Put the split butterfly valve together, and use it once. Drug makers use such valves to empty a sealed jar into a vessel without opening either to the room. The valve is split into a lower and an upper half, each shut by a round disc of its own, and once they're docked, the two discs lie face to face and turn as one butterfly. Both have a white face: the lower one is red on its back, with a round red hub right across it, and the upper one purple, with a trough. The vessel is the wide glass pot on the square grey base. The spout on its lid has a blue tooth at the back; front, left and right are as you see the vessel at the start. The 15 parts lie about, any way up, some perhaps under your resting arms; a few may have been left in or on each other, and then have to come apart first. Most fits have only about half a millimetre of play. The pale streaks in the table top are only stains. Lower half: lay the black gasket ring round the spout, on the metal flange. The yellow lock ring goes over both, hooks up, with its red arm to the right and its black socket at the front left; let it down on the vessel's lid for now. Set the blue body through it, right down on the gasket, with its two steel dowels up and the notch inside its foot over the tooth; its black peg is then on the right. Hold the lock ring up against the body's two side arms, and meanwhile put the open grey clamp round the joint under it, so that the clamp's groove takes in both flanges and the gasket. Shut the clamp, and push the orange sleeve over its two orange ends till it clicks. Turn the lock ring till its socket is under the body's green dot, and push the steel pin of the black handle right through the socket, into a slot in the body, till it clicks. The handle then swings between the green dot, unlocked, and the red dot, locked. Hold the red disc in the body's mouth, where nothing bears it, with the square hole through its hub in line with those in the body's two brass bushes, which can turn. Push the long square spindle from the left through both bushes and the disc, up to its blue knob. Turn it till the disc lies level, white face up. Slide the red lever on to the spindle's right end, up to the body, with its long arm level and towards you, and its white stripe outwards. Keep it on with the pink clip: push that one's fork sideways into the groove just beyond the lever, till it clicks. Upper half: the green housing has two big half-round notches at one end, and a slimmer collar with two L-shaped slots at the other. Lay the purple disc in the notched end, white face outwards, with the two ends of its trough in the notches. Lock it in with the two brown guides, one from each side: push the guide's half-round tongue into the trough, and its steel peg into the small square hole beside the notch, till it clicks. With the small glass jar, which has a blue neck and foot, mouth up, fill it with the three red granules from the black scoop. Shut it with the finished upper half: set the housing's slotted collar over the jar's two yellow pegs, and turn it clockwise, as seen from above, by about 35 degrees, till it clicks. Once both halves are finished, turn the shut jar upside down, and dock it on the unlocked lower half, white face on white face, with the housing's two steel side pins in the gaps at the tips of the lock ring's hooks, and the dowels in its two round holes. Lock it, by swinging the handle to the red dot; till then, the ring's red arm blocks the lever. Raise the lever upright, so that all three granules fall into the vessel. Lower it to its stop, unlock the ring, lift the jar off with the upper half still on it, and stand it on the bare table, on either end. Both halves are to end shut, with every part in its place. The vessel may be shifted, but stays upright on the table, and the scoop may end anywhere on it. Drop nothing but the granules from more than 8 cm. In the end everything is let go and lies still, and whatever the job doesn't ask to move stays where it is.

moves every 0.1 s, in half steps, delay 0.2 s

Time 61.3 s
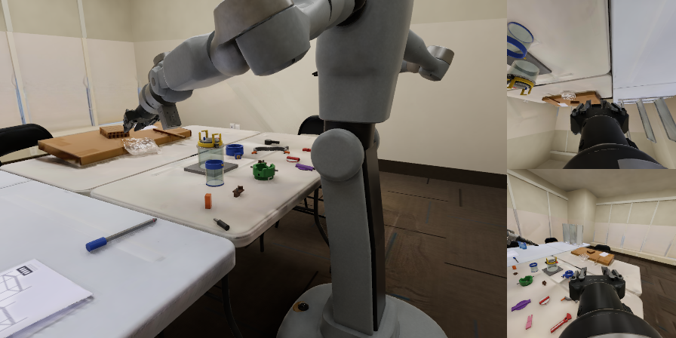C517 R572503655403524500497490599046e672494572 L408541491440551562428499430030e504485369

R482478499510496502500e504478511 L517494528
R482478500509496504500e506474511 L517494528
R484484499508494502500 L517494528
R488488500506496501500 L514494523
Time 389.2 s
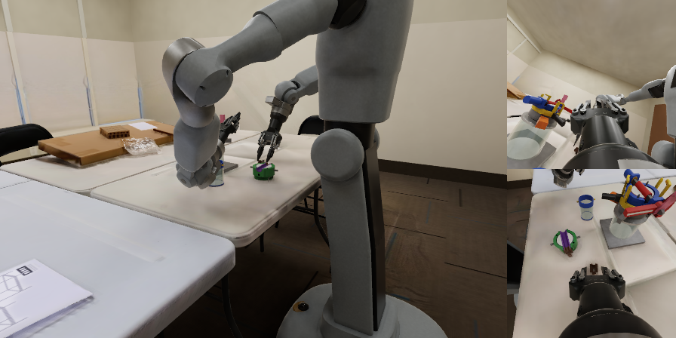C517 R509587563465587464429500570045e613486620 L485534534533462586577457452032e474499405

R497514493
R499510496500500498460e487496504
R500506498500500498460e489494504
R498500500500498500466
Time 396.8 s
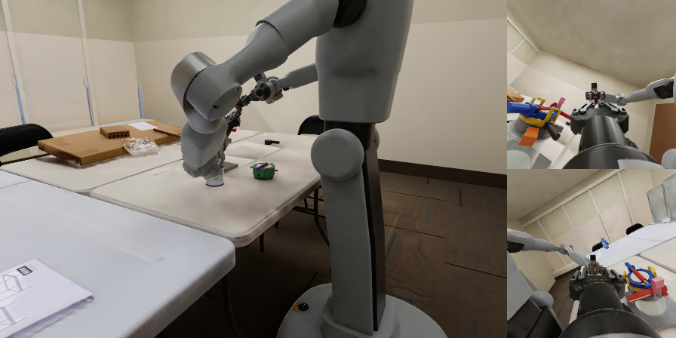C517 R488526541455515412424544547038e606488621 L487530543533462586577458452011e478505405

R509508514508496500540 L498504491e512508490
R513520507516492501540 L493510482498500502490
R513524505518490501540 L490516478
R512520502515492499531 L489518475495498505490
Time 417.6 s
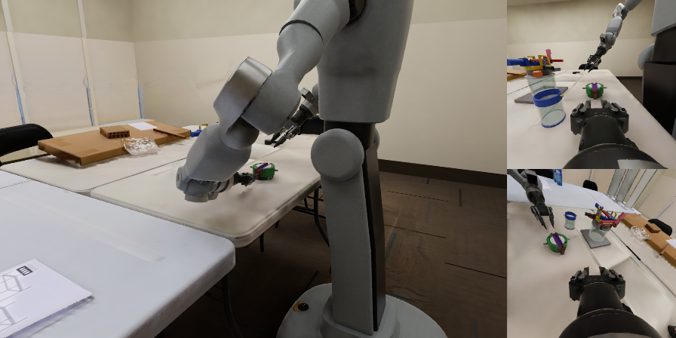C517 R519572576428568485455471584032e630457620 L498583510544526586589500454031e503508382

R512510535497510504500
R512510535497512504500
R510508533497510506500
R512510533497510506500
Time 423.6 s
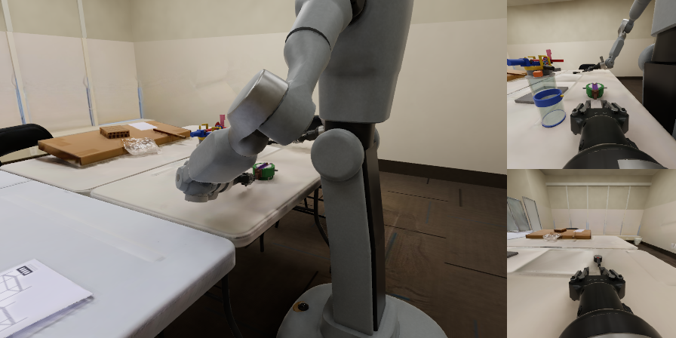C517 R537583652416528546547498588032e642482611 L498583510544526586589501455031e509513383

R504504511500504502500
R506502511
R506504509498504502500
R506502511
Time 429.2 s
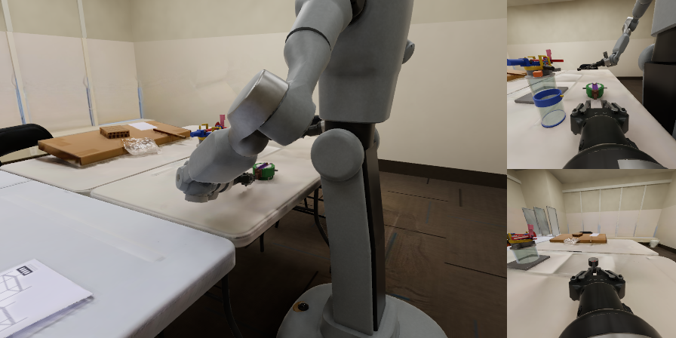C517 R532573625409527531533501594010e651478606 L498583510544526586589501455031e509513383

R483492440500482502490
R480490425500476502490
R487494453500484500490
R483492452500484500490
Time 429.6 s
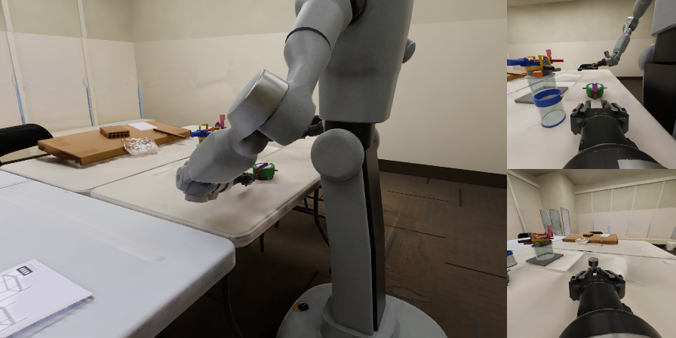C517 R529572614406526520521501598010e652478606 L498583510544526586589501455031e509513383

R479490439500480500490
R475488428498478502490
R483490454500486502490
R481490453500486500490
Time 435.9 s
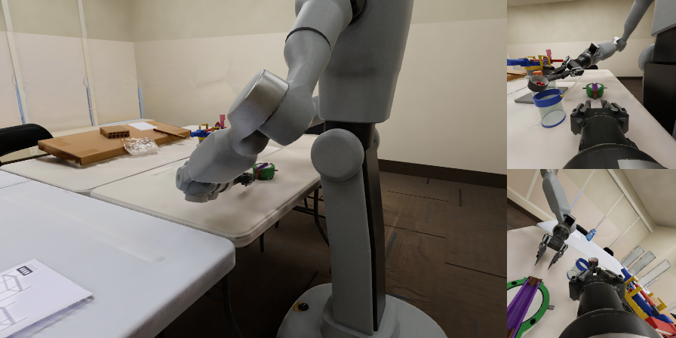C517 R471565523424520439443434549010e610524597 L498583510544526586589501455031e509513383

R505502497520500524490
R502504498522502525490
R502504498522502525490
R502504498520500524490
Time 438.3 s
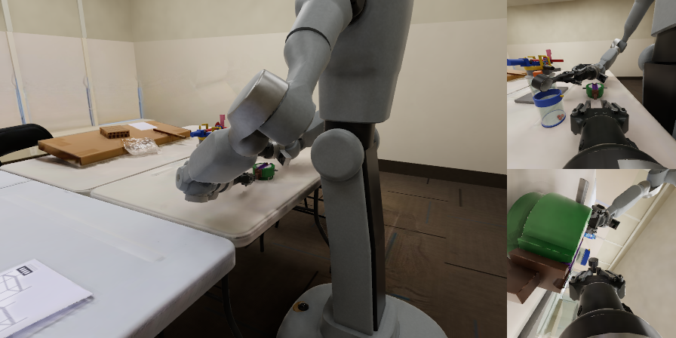C517 R473566522418491443527407476010e608527594 L498583510544526586589501455031e509513383

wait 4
R498496502490500488490
R498492502480500476490
R500484502477500473490
R500484502475500473490
R500486500475500471490
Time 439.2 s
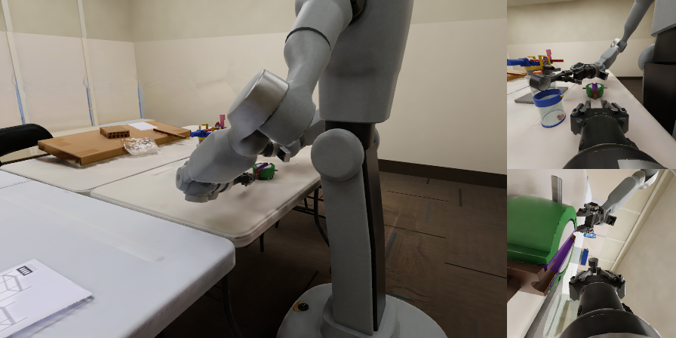C517 R472566522417494444517402486010e609526595 L498583510544526586589501455031e509513383

R500486500477498471490
R500484500477498473490e503484517
R498484502477500473490
R500486500477498473490
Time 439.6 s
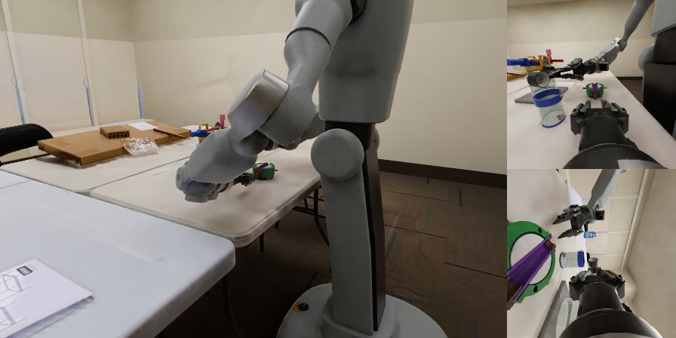C517 R471563522416502445495400504010e611524597 L498583510544526586589501455031e509513383

R500484500475498473490
R497486504477500473490
R498488502477498473490
R500492500477498473490
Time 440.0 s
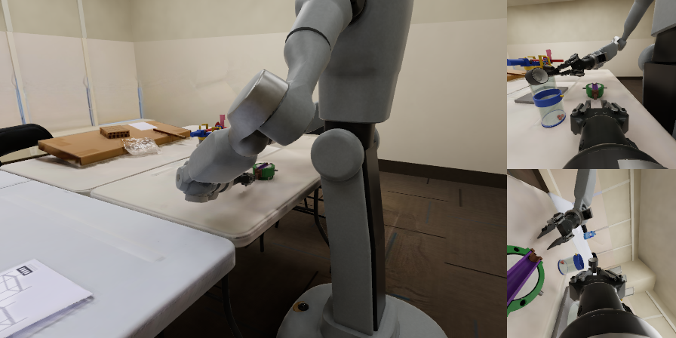C517 R471562523418509444474406523010e611522599 L498583510544526586589501455031e509513383

R499496504476500475490
R500498502477500473490e489486514
R500500502477498473490e487486516
R500498502479498473490
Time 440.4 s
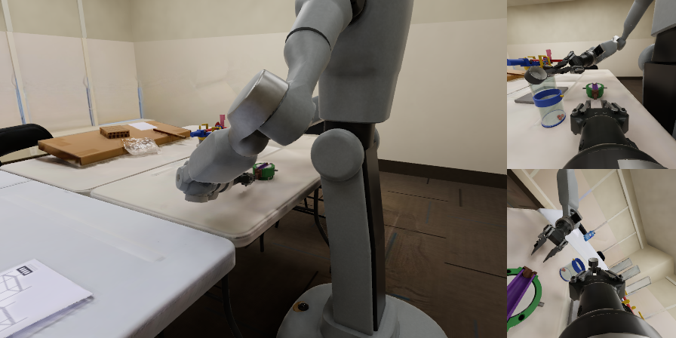C517 R471561522420516442456420539010e611521600 L498583510544526586589501455031e509513383

R502502500477498473490
R512502500479500473490
R524504501481500474490
R550506504483500480490
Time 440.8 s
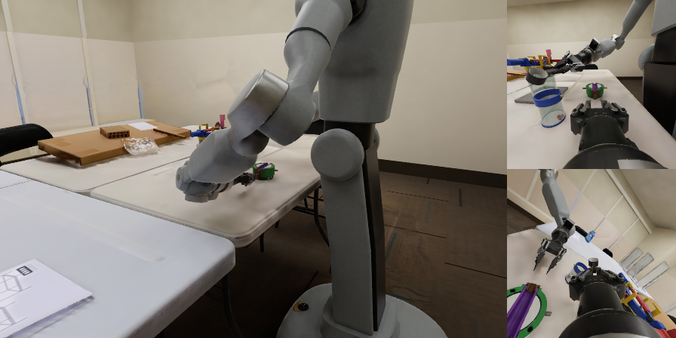C517 R472561522424521438441439552010e609519602 L498583510544526586589501455031e509513383

R568510509488500488490
R576516509490498488490
R564516525490498488490
R555520541492498488490
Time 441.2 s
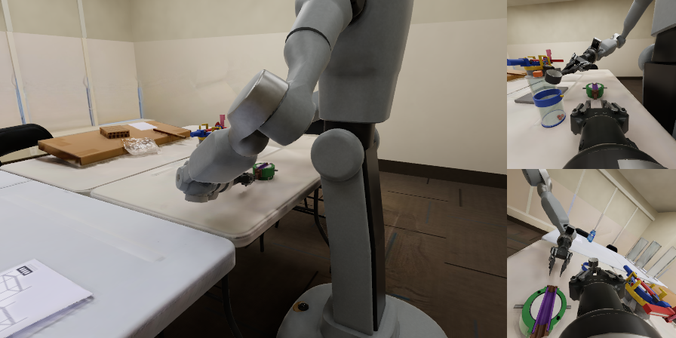C517 R481562524427523436434453558010e615515604 L498583510544526586589501455031e509513383

R551524553492500490490e528456522
R532516537495500493490e517470516
R526520542497500493490
R527516552495500493490
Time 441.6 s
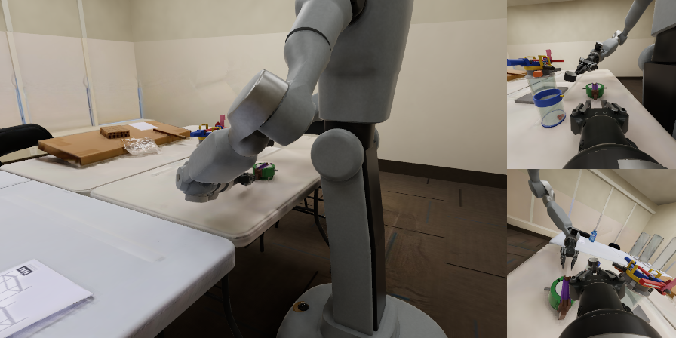C517 R492565531429524434430462561010e622508608 L498583510544526586589501455031e509513383

R533528572496500491490
R521518547497500493490
R515516550497502493490
R517514558495500495490
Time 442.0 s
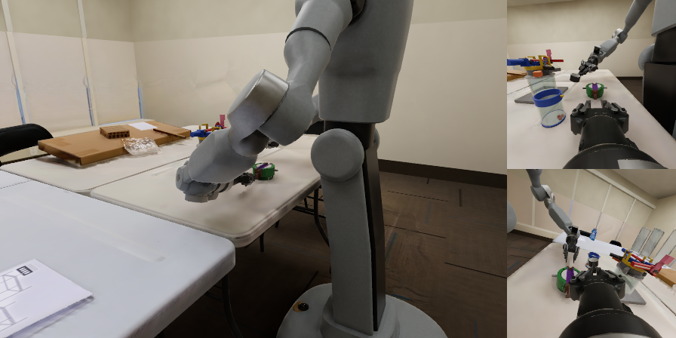C517 R497569540431525433428469562010e625504609 L498583510544526586589501455031e509513383

R520524577495500493490
R510516551
R506514552499500496490
R509514559495498495490
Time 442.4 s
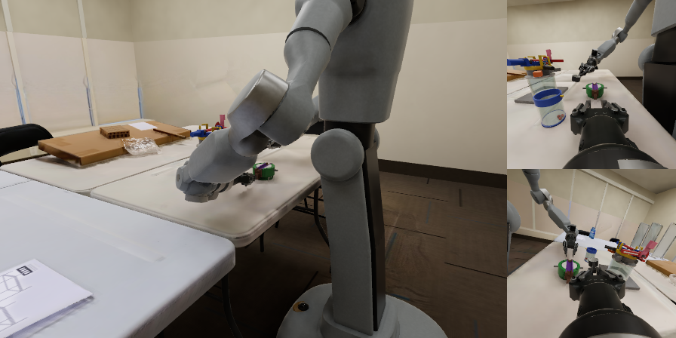C517 R500572551432525432427475564010e625502610 L498583510544526586589501455031e509513383

R507522579495502493490
R502514551
R498512551497500495490
R497512558493498493490
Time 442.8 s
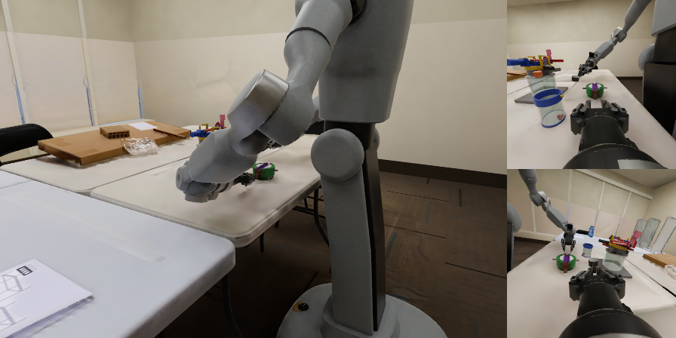C517 R502575562432526431426480565010e623502611 L498583510544526586589501455031e509513383

R493520578496500491490
R496512552
R488510551499502496490
R485510558493500495490e467528490
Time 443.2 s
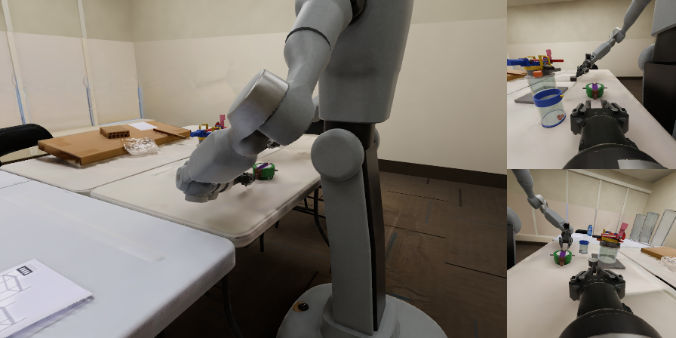C517 R502577574434526429425486565010e619504611 L498583510544526586589501455031e509513383

R477514575493500493490e455534489
R482510551497502495490
R477508542497502495490
R474506538495500493490
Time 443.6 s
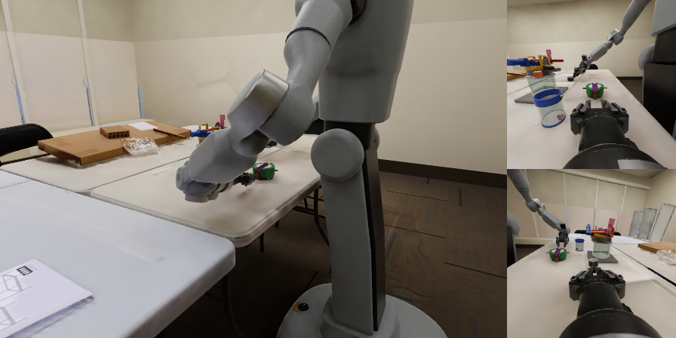C517 R499579584436526428424492565010e613508610 L498583510544526586589501455031e509513383

R469506543497502495490
R475504536497502495490
R482506529
R488502520498500498490
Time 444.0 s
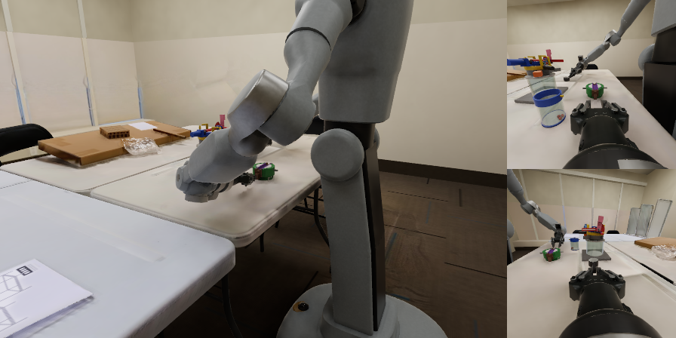C517 R494581591437526427424497565010e605510610 L498583510544526586589501455031e509513383

R493508513
R494510509
R495512507
R495510507498500500490
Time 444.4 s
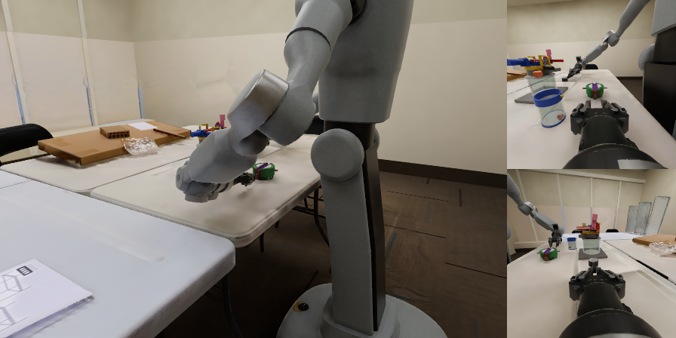C517 R492582595437527427424500566010e599512609 L498583510544526586589501455031e509513383

R495512507
R495512507
R497506506
hold
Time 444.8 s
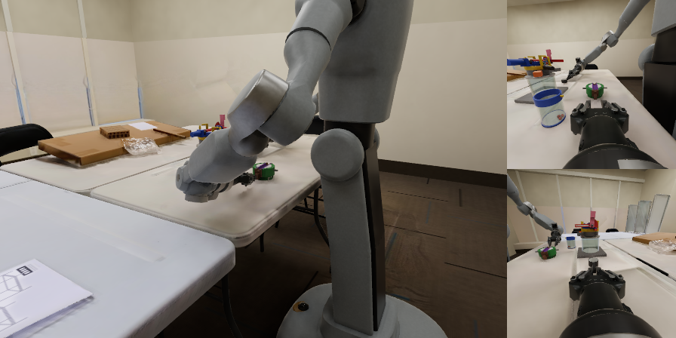C517 R491585596437526427424501566010e595514607 L498583510544526586589501455031e509513383

hold
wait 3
R500504500
R500508500
R500508500
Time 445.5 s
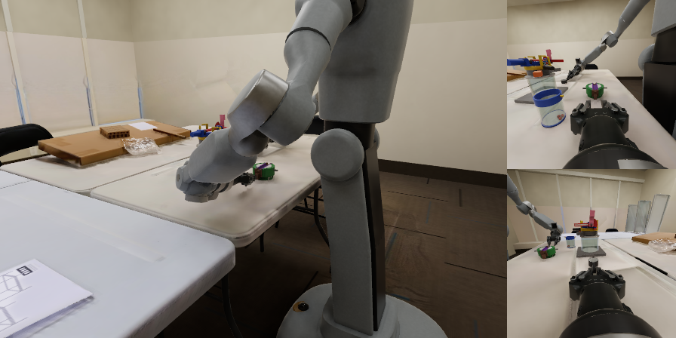C517 R490585596437526427424501566010e594514607 L498583510544526586589501455031e509513383

R500506500
R500506500
R500506500
R500504500
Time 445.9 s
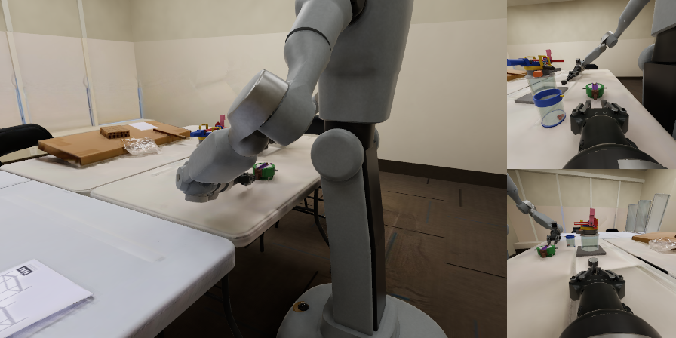C517 R490587596437526427424501566010e593515606 L498583510544526586589501455031e509513383

hold
R502504500
R502504500
R502504500
R500500500
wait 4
R500500500500500500522
R500500500500500500522
R500500500500500500518
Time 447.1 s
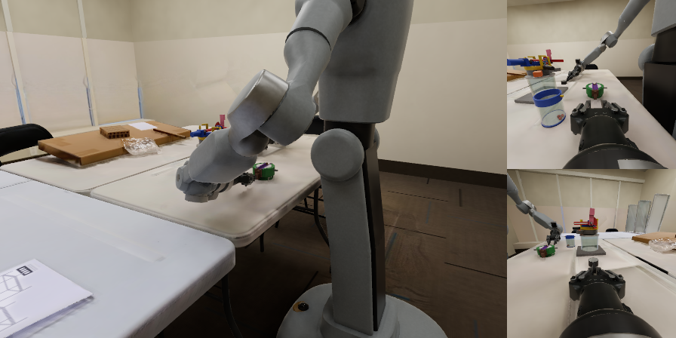C517 R490587596437526427424500565011e592515606 L498583510544526586589501455031e509513383

R500500500500500500506
hold
hold
hold
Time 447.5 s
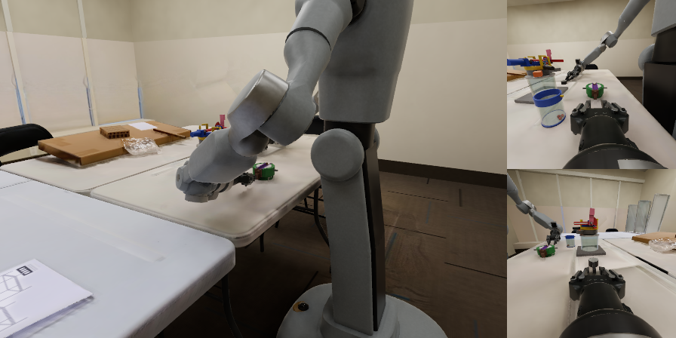C517 R490587596437526427424500565031e592515606 L498583510544526586589501455031e509513383

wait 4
R504500503 L494498491500500500540
R505498507 L488494479500500500540
R507498507 L483494472500500500539
R508498510 L485496473500500500520
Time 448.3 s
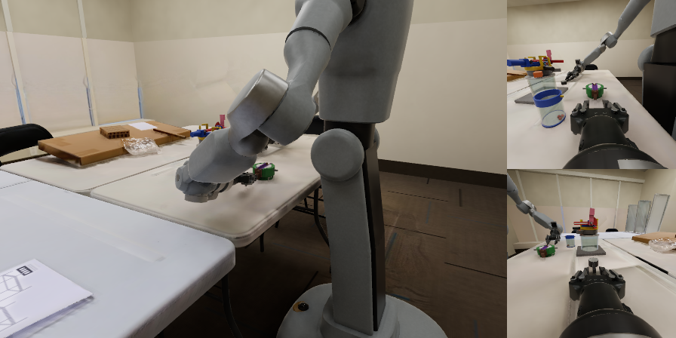C517 R490587596437526427424500565031e592515606 L497583509544525586589500454051e509512382

R508496510 L485496475498500500508
R508496510 L483494472
R506498509 L485494475
R510496512 L485496475
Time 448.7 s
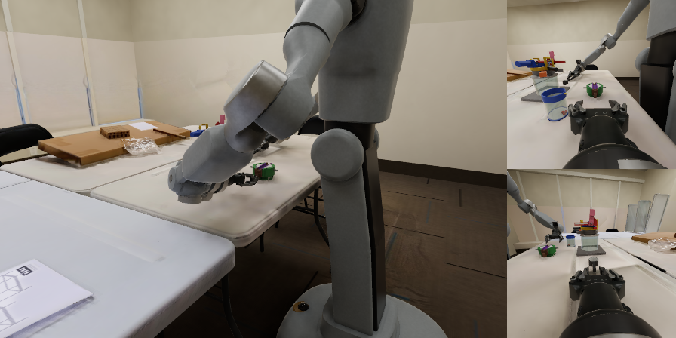C517 R491586598437526427424501565031e593514607 L494581504544525586589500454080e508509380

R513494517 L485496475500502500500
R516492522 L483496474
R516494522 L480494476
R516494522 L480492476
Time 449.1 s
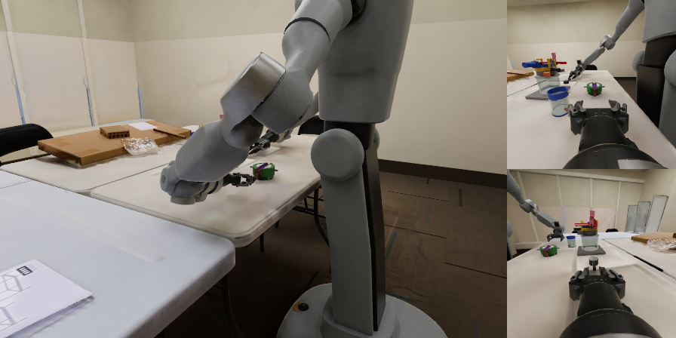C517 R494586600437526427424501565031e593514607 L492580499545525586589500453080e507507379

R516494522 L481494474
R513494517 L488498479
R506498509 L485498481e506502499
L481496480e504504499
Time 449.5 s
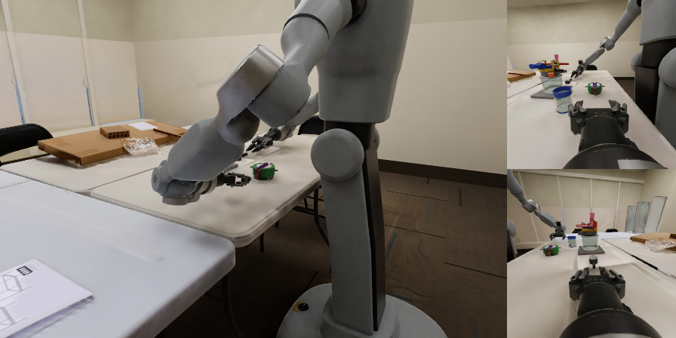C517 R497584604437526427424501565031e594513608 L488578495545525586588500453080e506504378

L476496479500500500500
L476496477
L474494479
L474494479500502502500
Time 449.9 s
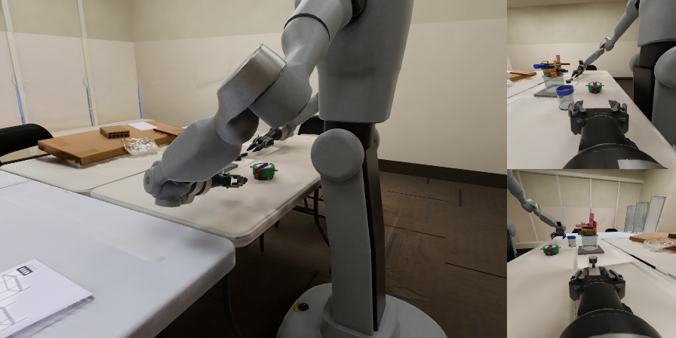C517 R497584605437526427425501566031e594513608 L486578491546525585588500453080e506504378

L476494479
L469498490
L469504502
L470504508500502500500
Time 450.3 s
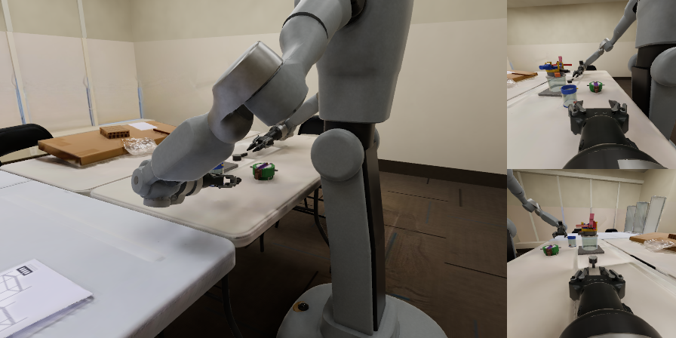C517 R497584605437526427424500566031e594513608 L481577487547525585588500452080e505504378

L472506507e475510522
L468506508e471504521
L473508505500502500500
L480508510
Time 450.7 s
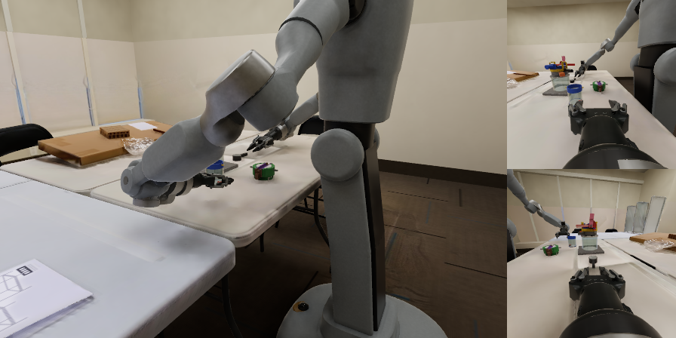C517 R497584605437526427424500565031e594513608 L475577489547525584587500451080e502507382

L482510519
L484510521498502500500
L483510523e475504524
L483508523e473498521
